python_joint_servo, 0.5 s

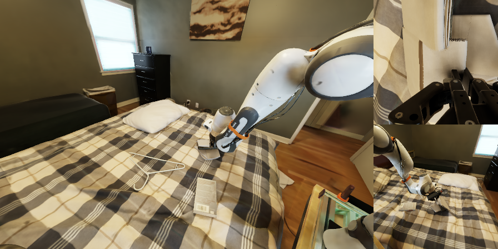R joints 18 42 -22 -120 -3 177 -46, 636 -77 94, 28 -24 -93, -74 56 -37, 11. Camera 262 488 641, 65 -56 -52, -63 -77 6
arm.servo_j([0.306, 0.737, -0.377, -2.091, -0.056, 3.082, -0.810])
arm.gripper.move(0.011)

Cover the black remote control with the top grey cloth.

arm.servo_j([0.345, 0.770, -0.384, -2.153, -0.039, 3.186, -0.768])
arm.gripper.move(0.000)
